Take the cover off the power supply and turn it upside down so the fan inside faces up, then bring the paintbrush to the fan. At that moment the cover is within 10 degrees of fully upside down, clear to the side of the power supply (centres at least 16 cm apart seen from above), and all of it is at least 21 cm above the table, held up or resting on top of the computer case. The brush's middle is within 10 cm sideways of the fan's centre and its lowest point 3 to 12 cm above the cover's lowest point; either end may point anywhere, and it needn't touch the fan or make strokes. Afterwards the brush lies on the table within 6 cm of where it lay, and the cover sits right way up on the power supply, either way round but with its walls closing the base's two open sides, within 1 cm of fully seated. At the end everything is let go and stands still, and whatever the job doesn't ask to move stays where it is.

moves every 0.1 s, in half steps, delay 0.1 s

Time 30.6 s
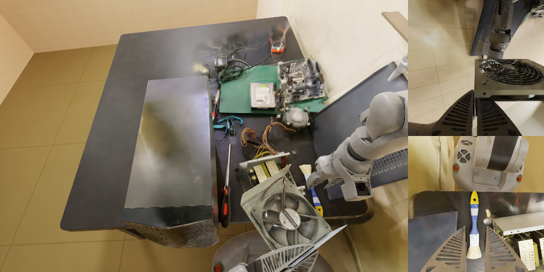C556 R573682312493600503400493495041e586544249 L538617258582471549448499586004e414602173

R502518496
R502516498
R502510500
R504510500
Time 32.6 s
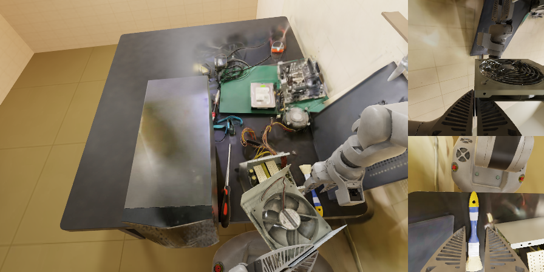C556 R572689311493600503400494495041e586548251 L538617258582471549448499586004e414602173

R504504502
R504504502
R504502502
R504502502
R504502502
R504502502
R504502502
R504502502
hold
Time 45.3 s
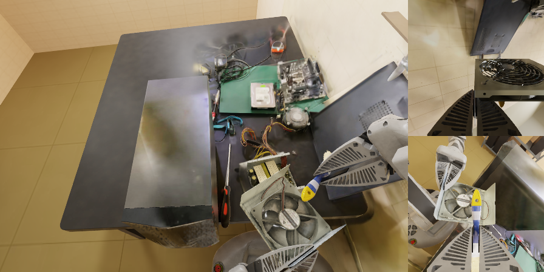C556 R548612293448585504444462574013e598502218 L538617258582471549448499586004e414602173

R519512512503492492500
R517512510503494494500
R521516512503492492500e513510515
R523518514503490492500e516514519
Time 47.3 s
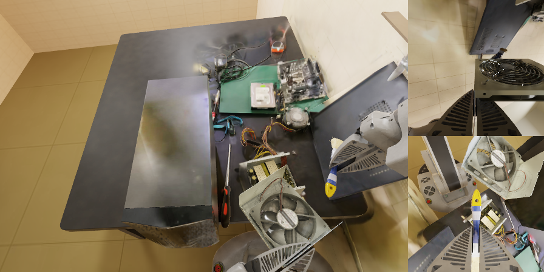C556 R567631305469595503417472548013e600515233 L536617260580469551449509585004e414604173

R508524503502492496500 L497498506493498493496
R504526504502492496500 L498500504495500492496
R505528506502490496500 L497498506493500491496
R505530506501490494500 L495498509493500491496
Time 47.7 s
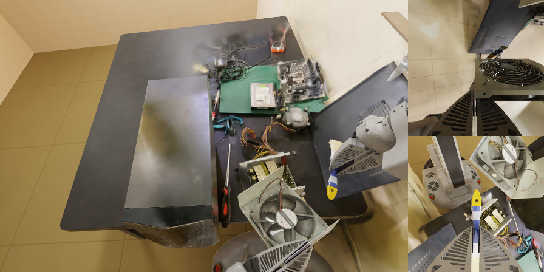C556 R568635306472596502413474542013e600518235 L536618261578467554449517584004e415606173

R507532505501490494500 L495498507493500491496
R507532505501490494500 L495498507493498491496
R507532505502492496500 L495500507493498491496
R505528506502492496500 L494500505493500491496
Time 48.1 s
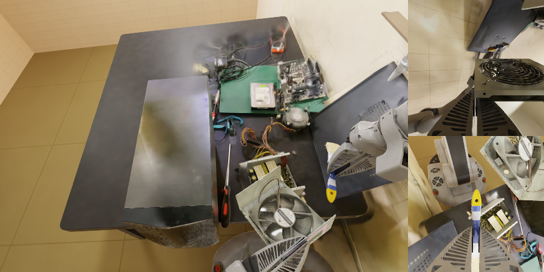C556 R569641307476597501410477536013e599521238 L535618262575465556450525583004e416608172

R505528506502492496500 L495498507495500492496
R503530506504490496500 L497500506495500492496
R503532506501490494500e479516512 L497500506493500491496
R504532504501490494500e477518512 L495500507493500491496
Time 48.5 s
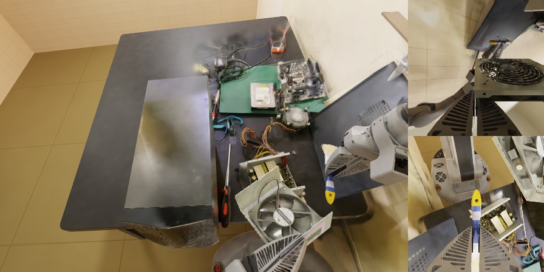C556 R569647309479598502407479530013e598524240 L534618263573463558451531582004e417610172

R506534499501490494500 L497500506493500491496
R506532501501492494500 L497502506493500491496
R502534500500490496500 L497502506493500491496
R502522500500494498500 L498502504496500496496
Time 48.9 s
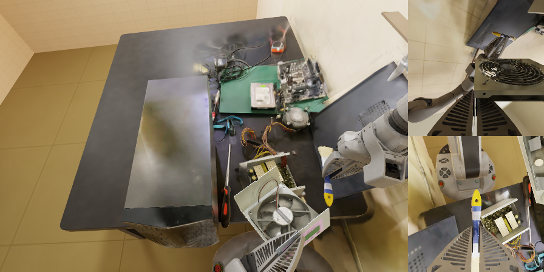C556 R571653308483598501404483523013e595526242 L533618265570461560453538580004e418612172

R502522504502494498500 L498502502496500496496
R504526504502492496500 L498504504493500493496
R502532500500492496500e479520510 L498504504493500491496
R502534502502490496500e477520510 L499502506493500493496
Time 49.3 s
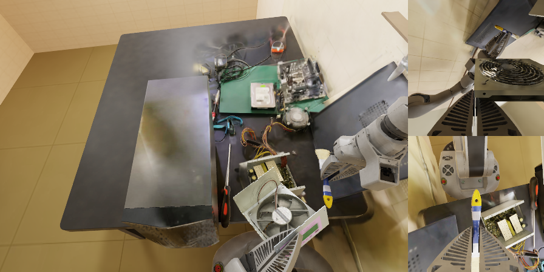C556 R570657310484599502403483518013e594529243 L532618266568460562455543578004e419613171

R508534499501490494500 L499502506493500493496
R504532502501492494500 L498502502493502491496
R502534500500490496500 L498500504493502491496
R502526500500492498500 L500502504495500494496
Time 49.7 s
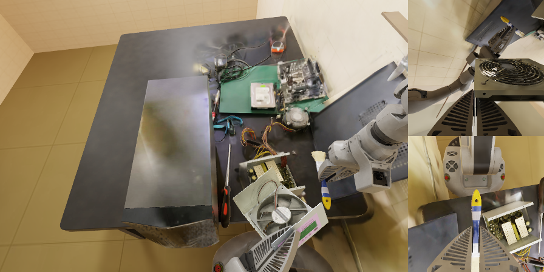C556 R571662310487599502402487512013e591532245 L531619267566459563457549576004e420615171

R502524502500494498500 L500502502495500494496
R504528502502492496500 L498502504493500493496
R502532502502492496500e481518508 L498504504493502491496
R502534500500492496500 L500502502493502491496
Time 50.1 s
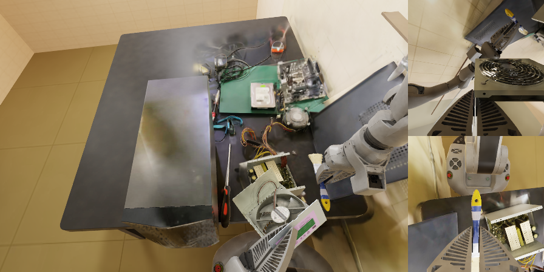C556 R571667310489599502401489507013e590535246 L530619268564459565459554574004e420616170

R506534501500492496500 L498502504493500493496
R506532503502492496500 L498502504493500491496
R504532504502492496500 L500502504493500491496
R502526500502494498500 L500500504495502494496
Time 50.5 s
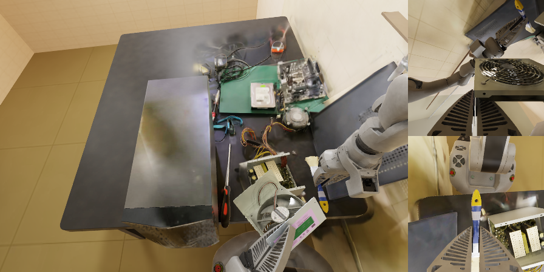C556 R572674311492600502400492501013e588539248 L530620269560458568463561570004e421618169

R502528500500494498500 L500500504495502492496
R504530500 L500500502495502490496e507510489
R502532500500496498500 L500502502493500491496
R506532501 L496504504493500493496
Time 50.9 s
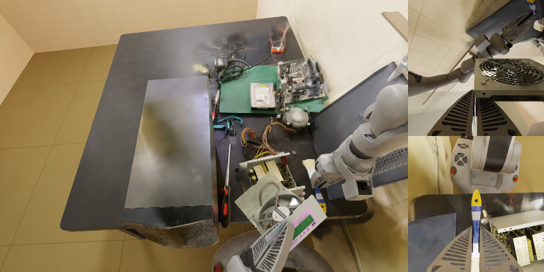C556 R572678311492600502400492498013e587542249 L529620270559457569466564569004e422619169

R506532501500496498500 L496504504493500493496
R506534499 L500504502493502491496
R506532503502496498500 L500502502493502491496
R508526503e490514503 L502500502495500492496
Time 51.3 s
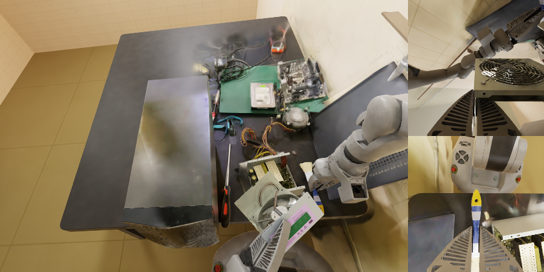C556 R572684311493600502400493496013e587545250 L528621272556458571470569565004e424620168

R508524499 L497502508488500483496
R504526498 L490506517481500472496
R504522500 L492506519479500468496
R504516504 L492504519479500468496
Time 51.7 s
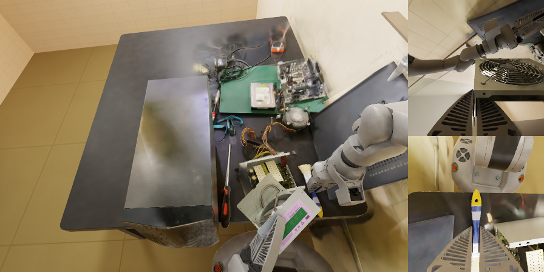C556 R572689311493600503400494495013e586548251 L525623275548458577482581555004e426623166

R506508503 L490504519479500468496
R508504503 L492506519479500468496
R508502503500502500526 L492504519481500466496
R508502503500502500526 L492504519481500466496
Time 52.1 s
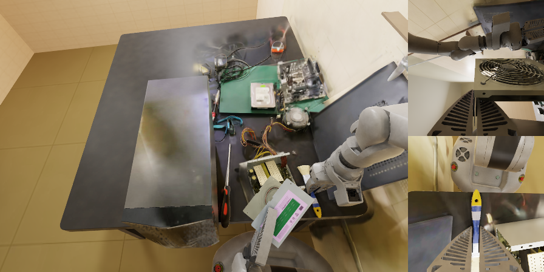C556 R572690311493600503400493495022e586549251 L522625280537461585502591541004e430627163

R508500501500502498516 L494504519481500466496
R508498501 L494504519481500466496
R508486501 L495502514483500473496
R508474499 L499500510488500481496
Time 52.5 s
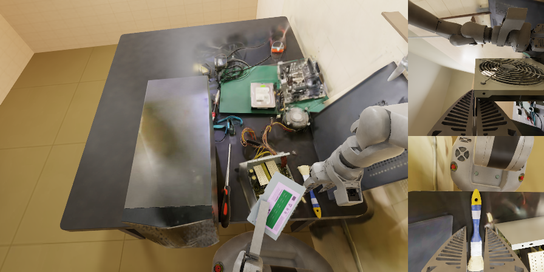C556 R572690312493600503400493496037e586548251 L520627285528467590522594528004e433629161

R508468499 L499502508490500481496
R506470497 L499504508490502483496
R510472497500504502500 L501500506493502485496
R512472497500508504500 L501498506495500486496
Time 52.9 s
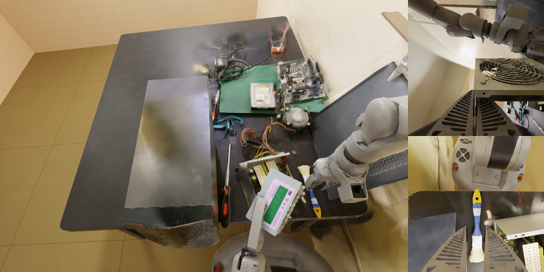C556 R573684312493600503400494496037e586545250 L519628286524470592531592522004e435630160

R512470501500510504500 L501500506493500489496
R510470503501512506500 L503500506493502489496
R514470499501512506500 L503498506495500486496
R516470501500512504500 L501500506495500488496
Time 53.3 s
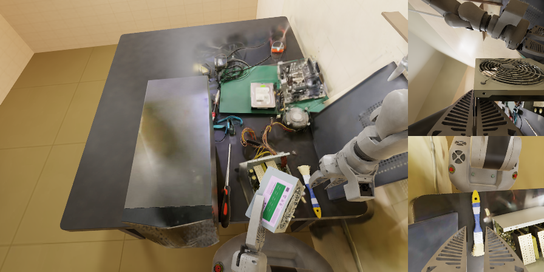C556 R574678311489599504401489504037e588540248 L518630288521473594539590517004e436631160

R512480503500508502500 L502498504497502492496
R512480499500510502500 L503498506495502490496
R514474497500514504500 L499500510493500485496
R518468498501516506500 L499498510492500483496
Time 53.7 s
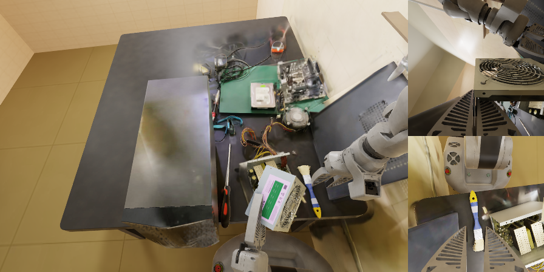C556 R575674312486599506402486511037e589536247 L518631290519477595546588512004e437632159

R518468498501516506500 L499498510492500483496
R514478499500512504500 L499494508495500488496
R512478497501518506500 L499498512492500483496
R512474495501526508500 L498504518488498475496
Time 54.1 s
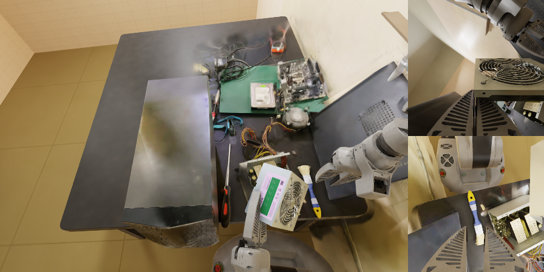C556 R575669311482598508404480522037e591531244 L517633292516482597555583507004e440634158

R516476499501522506500 L498500516490498479496
R512478501503522506500 L498502518490498479496
R510480499503526508500 L498508522485500473496
R512484499501520506500e519476486 L498502518490500479496
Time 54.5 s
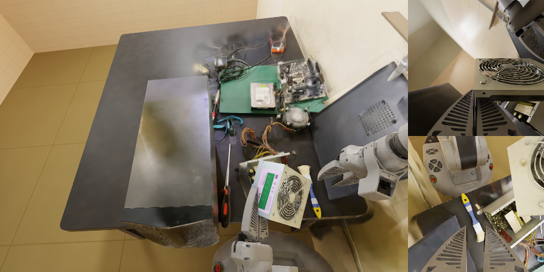C556 R575665310477597513411474538037e592526241 L516636296512490599568573499004e444636157

R510486499501520506507e521480488 L498498516490498479496
R502486500503524510507 L500506520488498475496
R504488498503522508505 L496504520490498479496
R502488500501522508509 L498508520488498479496
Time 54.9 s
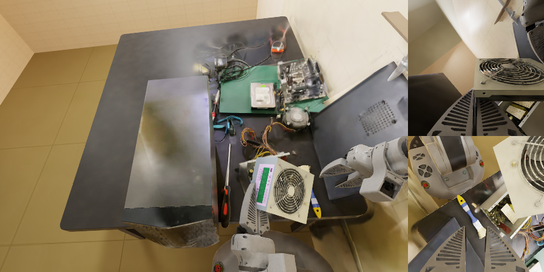C556 R576662310474595517420469551044e594522238 L516639300510497599578562494004e448638156

R502490500501522508509 L498510522488498477496
R504490498501522508505 L498508524488498477496
R506490499501522508509 L500510522488498479496
R506492499501522508508 L500510522488498479496
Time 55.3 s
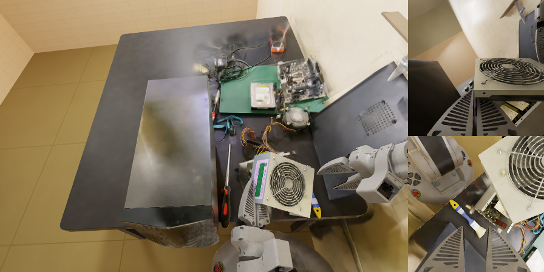C556 R574660310470593522431463562055e594519236 L516643304510506599587548489004e453641156

R508494499501522506505 L502510524488500479496
R508496499500516504500e515488491 L501502516495500486496
R506494499500514504509e517488490 L503502514495500486496
R500492500501518508508 L508512517490500481496
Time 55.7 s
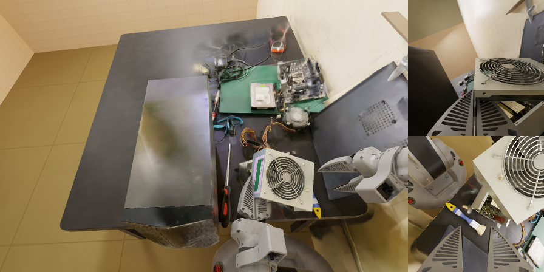C556 R575659310470592526440461570061e595517234 L516646307510512599591538486004e457643157

R500494498501520508500 L506514522488500481496
R500496498501514506500 L504506518493500485496
R498494498501514506509 L504504518493500485496
R496492500501518508509 L508510519490500483496
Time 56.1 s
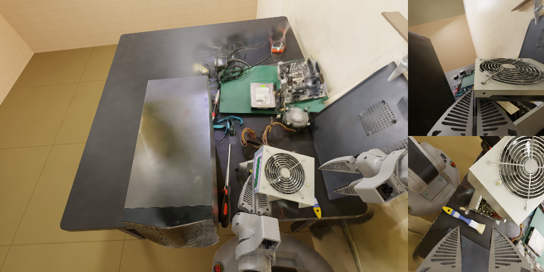C556 R574658309468590530453457577070e596514232 L518650311513519597595524483004e462645158

R496494500501518508505 L508512521490500483496
R498496500501514508500 L508510517493500485496
R496494498501514508508 L507510515493500485496
R496494500501516508508 L508510517490502483496
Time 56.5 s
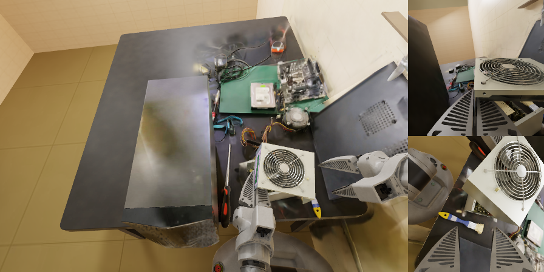C556 R573657309467588534464455582077e597513231 L519653314515524596597512481004e467647160

R496494500501514506505 L508508517491502485496
R498496500501512506500 L507506515493500487496
R498496500499510506500 L507504513495500488496
R494494503499516510500 L505500508497500492496e499502508
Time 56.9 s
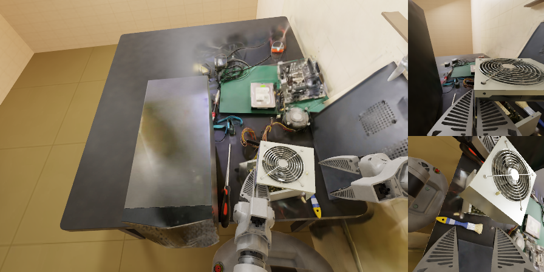C556 R572656310466586538474453584081e597512230 L521656317519529594598502480004e470648163

R490492501499520512500 L502496504e492500505
R492494499499520512500 L498494502
R492494501501516512500 L498494502
R492494501501512510500 L498494502
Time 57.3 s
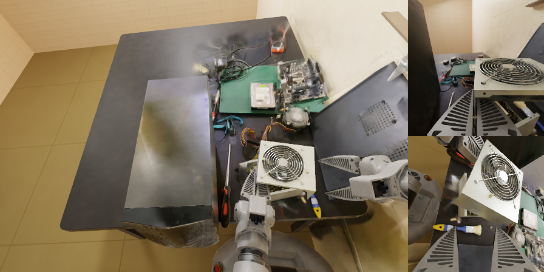C556 R570655310464583542490452587081e599511229 L521657317519530594598500480004e470649164

R492494501499510508500 L498494502
R492496503499508508500 L498494502
R494498501499508508500e494502503 L498494500
R492498499501508506500e490500501 L500496500
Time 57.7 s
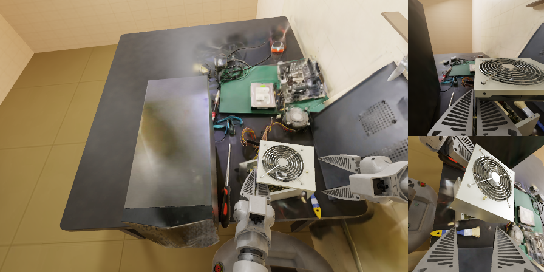C556 R568654310462581544499452588081e600511229 L521656317519529594598500480004e470649164

R496502496500504504500
R496500500498504504500
R496498502498506504500
R494498499501504506500
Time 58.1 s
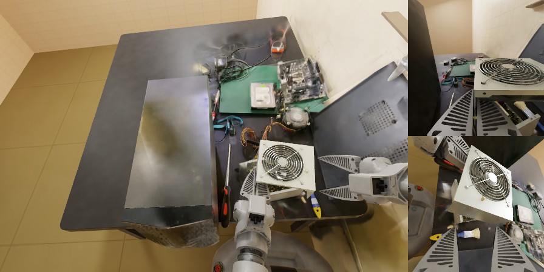C556 R567653311462580546504452588081e600511229 L521656317519529594598500480004e470649164

R496500498500504504500
R494498499499504506500e492502503
R494498499499504506500
R496502496498504504500
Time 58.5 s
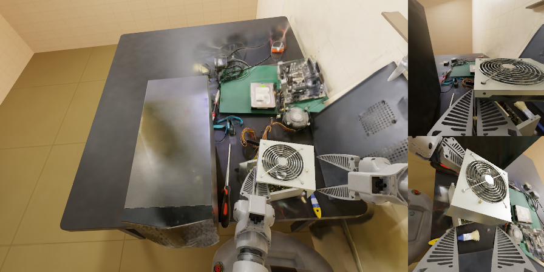C556 R566653311460579547507452587081e600511229 L521656317519529594598500480004e470649164

R498502498498506504500
R496500498498506504500
R494500499499504506500
R496500498501504506500
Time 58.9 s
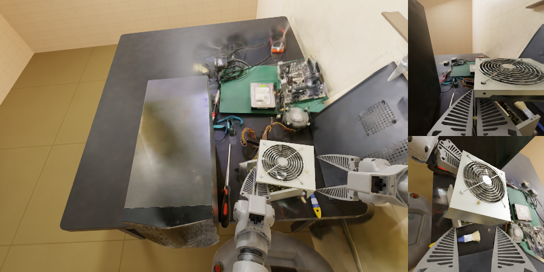C556 R566653311460578548512453587081e599511229 L521656317519529594598500480004e470649164

R496500498
hold
hold
hold
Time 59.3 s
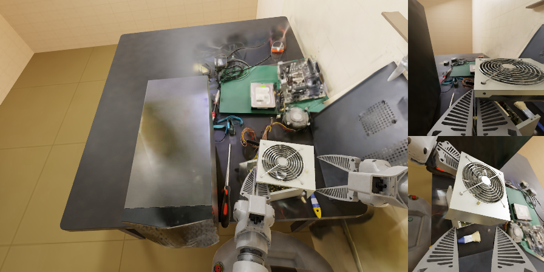C556 R565653311459577549514452587081e600511229 L521656317519529594598500480004e470649164

hold
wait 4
R488500503
R476500506 L500500500498502500496
R480502502
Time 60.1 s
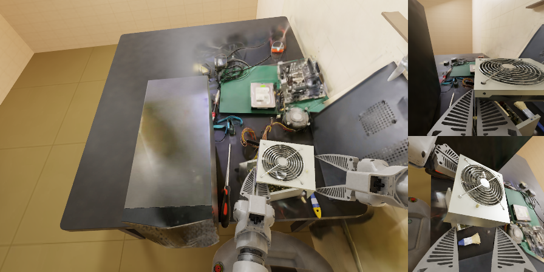C556 R562653311459577549515453587081e599511229 L521656317519529594598500480004e470649164

R482498504 L508498499
R474494506 L522498498
R472492505 L526498496
R474492500 L522500496
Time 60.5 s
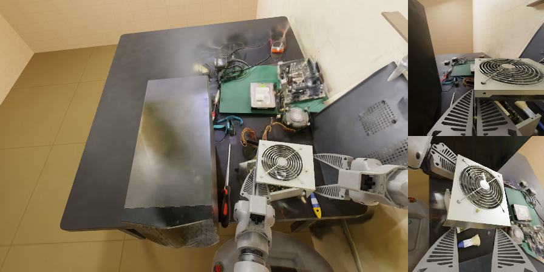C556 R562653312462578550516453587081e597511229 L521656317517530594598501481004e470649164

R474490498 L522498498
R472490499500496504500 L526498496497516494514
R472490499500496504500 L529498493497528490510
R470494503500490500500 L531500487499524488525
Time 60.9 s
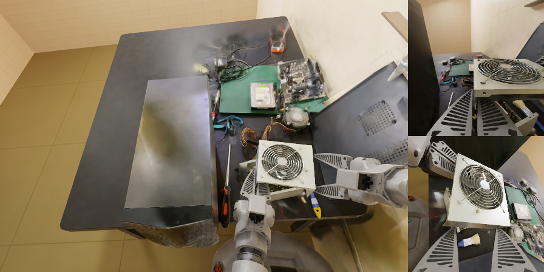C556 R561653312462578550516453587081e594512229 L522656317526530592596498474015e468648164

R473498509500484496500 L532504481499516490516
R475502510499482494500 L532506479499512488524
R479508510497482494500 L536506479499512486517
R482506504498488496500 L533502483499510490506
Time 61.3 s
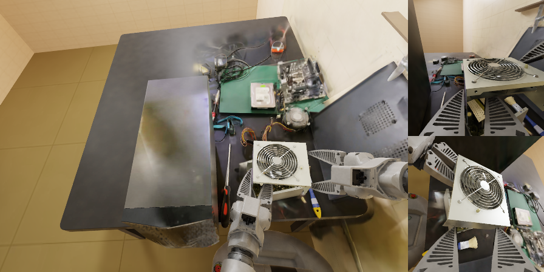C556 R559653316461580546506453588081e593513230 L524658315533529590594493468051e465647162

R484504503500488496500 L531500485499510490516
R480504506500486496500 L535498483499512488516
R480506504500488496500 L531500485499510490506
R482506502500488496500 L529498485501508492517
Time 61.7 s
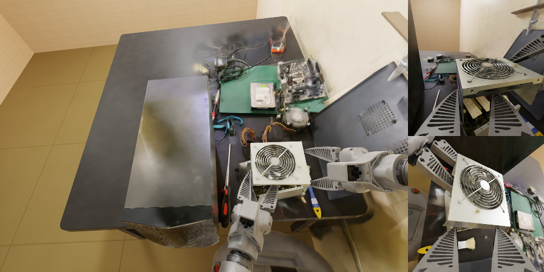C556 R559654317461581544499452588081e592514232 L526659313536528589593489465069e464646159

R482504502500488496500 L533496485501510490516
R484504499498488496500 L529496485499510490506
R484506499498490498500 L525496488499508492500
R484506498498490498500 L527494487501508492516
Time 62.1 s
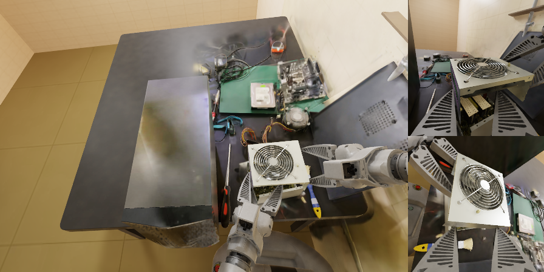C556 R558655319462582542493452588081e591515233 L527660312540527588592486463086e464646158

R484504498500490498500 L529494487501510492516
R484504498500492498500 L525494488501508492507
R484504496498492498500 L519494490501506494500
R484504496498492498500 L521494490501506494500
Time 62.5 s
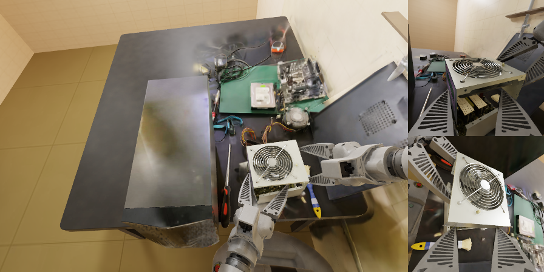C556 R558656320462583541489452587081e591516234 L529661310542525587590484461104e463645157

R484504498500492498500 L523492490501508494500
R486504495500494498500 L523490490501508494500
R484502496498494500500 L523490492501508494516
R482502496498492500500e506504503 L525490492501508494516
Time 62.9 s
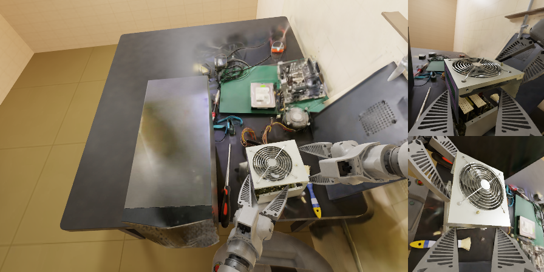C556 R558656321463584540487452587081e590517234 L530661310545524586589482459114e463645156

R482504496498492500500 L519492492501506494506
R484504496498494500500 L515492493501504494500
R483504494498492498500 L517492492502506496500
R483504494500492498500 L517494492502506496500e492498501
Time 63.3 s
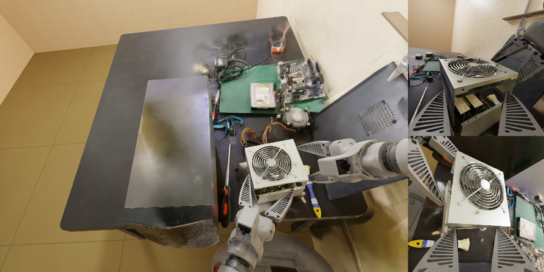C556 R557656322463584539484453587081e591518235 L531661309546523586588481458121e463645156

R481504494500492498500 L519492492501506494500
R479504494498492500500 L519492490501506494500
R479504494498494500500 L519490492501506494500
R481504492 L519490492502506496500
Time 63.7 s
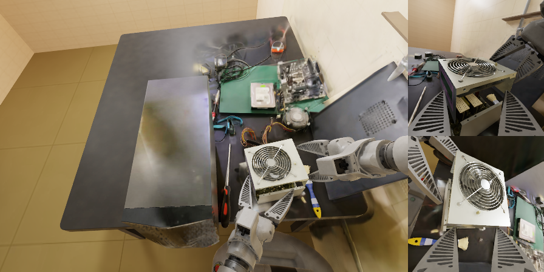C556 R557657323464585539481453586081e590518235 L531661309547522586588480457121e462644156

R481502490 L519488492502506496500
R481502490 L517488492502506496500
R481500492 L518488494502506496500
R481500492 L520488494
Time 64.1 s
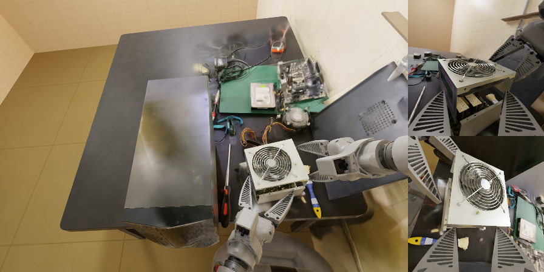C556 R557657323464585539481453586081e590519236 L531661308547522585588479457121e462644155

R481500490 L520488494
R481500490 L518488494
R481500492 L518488494
R482512496498492502500 L522500494
R482524498498486502500 L521512492
R483524494498490502500 L523512492
R483520490498494504500 L522508494
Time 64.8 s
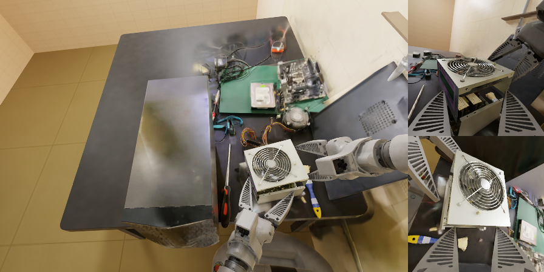C556 R558660324463585538478453585081e591521238 L532665308548521585587479456121e462644155

R489512491498494504500 L526500496
R493506491496496502500 L530494497
R493500493 L532488499
R495500492 L532486501
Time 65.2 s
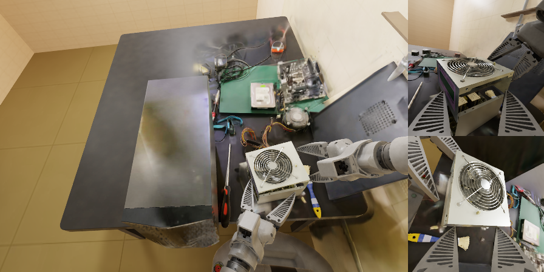C556 R560662324463585537478453585081e592523239 L534666308548522585587479456121e462644156

R491506493498498504500 L528486499
R487512491501500506500 L522488498
R485520489496502504500 L520494496
R485528485494502505500 L520502494
